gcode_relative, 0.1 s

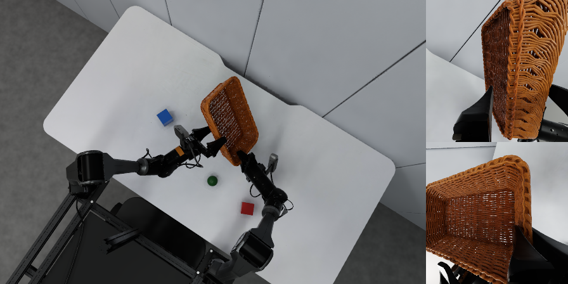R 403 -144 148, 37 81 -45, -40 -30 -87, 11. L 404 -33 247, 91 -41 -9, -21 -65 73, 99. Camera 211 -145 1432, 14 9 -99, 54 -84 0

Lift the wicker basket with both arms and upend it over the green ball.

T1 G91 G1 X0.5 Y0.3 Z-0.6 A0.1 B0.1 C0.2 S0.0
T2 G91 G1 X-0.7 Y-0.3 Z0.4 A0.0 B0.0 C0.0 S57.6
